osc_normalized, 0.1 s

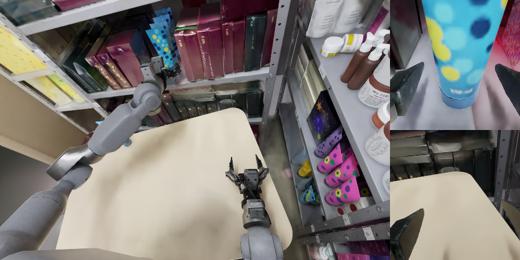R 424 -209 88, 95 14 -26, 15 -99 1, 88. L 802 124 249, 96 7 -28, 7 -100 0, 79. Camera 148 -206 728, 51 27 -82, 14 -96 -23

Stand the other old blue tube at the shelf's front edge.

[0.000, 0.000, 0.000, 0.000, 0.000, 0.000, -1.00, -0.002, -0.002, -0.003, 0.000, 0.000, 0.000, -0.80]
